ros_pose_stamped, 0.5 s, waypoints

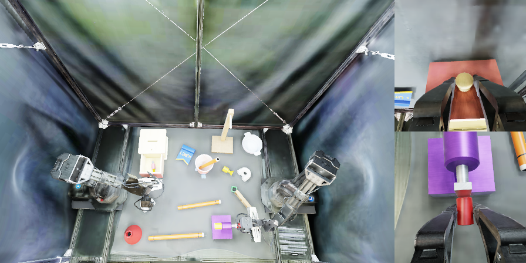R -161 -224 71, -3 64 -77, 100 4 -1, 18. L 71 240 53, 43 2 -90, -4 100 1, 24. Camera -228 11 1225, 45 -1 -89, 2 -100 3
right_pose: {position: {x: -0.1607, y: -0.2237, z: 0.0711}, orientation: {x: -0.653, y: -0.676, z: -0.233, w: 0.248}}
right_gripper: {position: 0.0175}
left_pose: {position: {x: 0.0715, y: 0.2400, z: 0.0529}, orientation: {x: -0.016, y: 0.975, z: 0.008, w: 0.221}}
left_gripper: {position: 0.0240}

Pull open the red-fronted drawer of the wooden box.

right_pose: {position: {x: -0.1607, y: -0.2237, z: 0.0711}, orientation: {x: -0.653, y: -0.677, z: -0.233, w: 0.248}}
right_gripper: {position: 0.0000}
left_pose: {position: {x: 0.0711, y: 0.2397, z: 0.0537}, orientation: {x: -0.018, y: 0.975, z: 0.009, w: 0.221}}
left_gripper: {position: 0.0416}
